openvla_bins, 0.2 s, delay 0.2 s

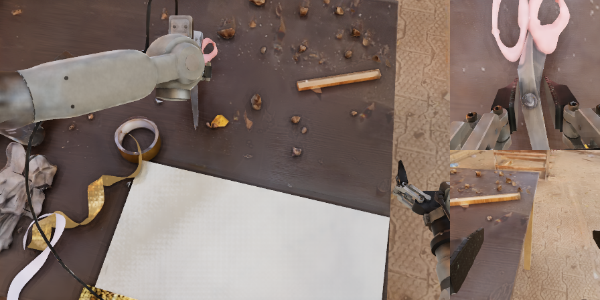R 387 24 883, 6 -73 68, 100 4 -5, 100. L -69 -170 1045, 4 -7 100, 100 7 -3, 24. Camera 917, 0 -44 -90

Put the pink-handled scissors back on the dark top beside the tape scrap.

128 128 128 128 128 128 255 128 130 133 128 128 129 0
